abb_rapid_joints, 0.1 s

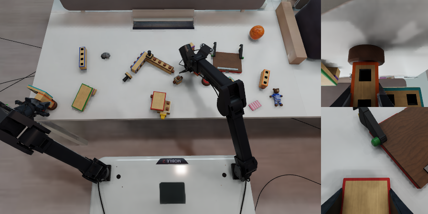R joints 24 143 120 -43 41 57, 558 -179 19, 52 -47 -71, -67 -74 0, 63. L joints 59 119 85 -48 47 -101, 320 594 55, 65 -28 -70, 39 92 0, 31. Camera -42 57 907, 36 -1 -93, -1 -100 1
T_ROB_R: MoveAbsJ [24.2,143.1,119.8,-42.7,40.9,57.2], vmax, fine, tool0;
T_ROB_R: g_MoveTo 63.0;
T_ROB_L: MoveAbsJ [59.0,119.3,85.3,-47.6,47.0,-100.6], vmax, fine, tool0;
T_ROB_L: g_MoveTo 31.1;

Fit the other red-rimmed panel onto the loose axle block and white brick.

T_ROB_R: g_MoveTo 21.7;
T_ROB_L: MoveAbsJ [58.8,120.2,84.0,-47.8,41.4,-100.5], vmax, fine, tool0;
T_ROB_L: g_MoveTo 0.0;
